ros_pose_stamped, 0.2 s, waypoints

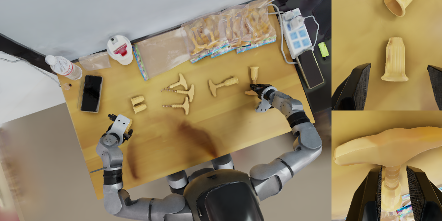R 285 -338 15, 53 7 -84, 29 92 25, 22. L 300 239 66, 28 -32 -91, -73 -68 1, 54. Camera 271 85 978, 4 -2 -100, -33 -94 1
right_pose: {position: {x: 0.2850, y: -0.3382, z: 0.0150}, orientation: {x: 0.176, y: 0.944, z: 0.085, w: 0.266}}
right_gripper: {position: 0.0219}
left_pose: {position: {x: 0.3003, y: 0.2393, z: 0.0663}, orientation: {x: 0.895, y: -0.390, z: 0.196, w: 0.093}}
left_gripper: {position: 0.0542}

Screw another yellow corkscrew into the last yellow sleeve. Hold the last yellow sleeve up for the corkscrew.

right_pose: {position: {x: 0.2813, y: -0.3428, z: 0.0120}, orientation: {x: 0.177, y: 0.946, z: 0.075, w: 0.260}}
right_gripper: {position: 0.0239}
left_pose: {position: {x: 0.3003, y: 0.2393, z: 0.0663}, orientation: {x: 0.895, y: -0.390, z: 0.196, w: 0.092}}
left_gripper: {position: 0.0544}
